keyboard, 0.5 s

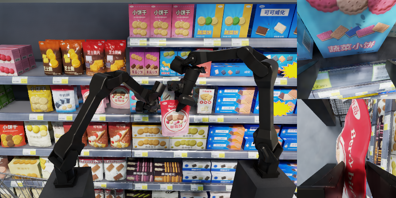R 129 396 814, -33 94 -4, -4 2 100, 21. L 33 511 1018, 11 65 75, 99 1 -15, 82. Camera 538, 0 39 92, 100 0 0

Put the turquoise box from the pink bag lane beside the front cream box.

R> x8 L> a1 w3 z4
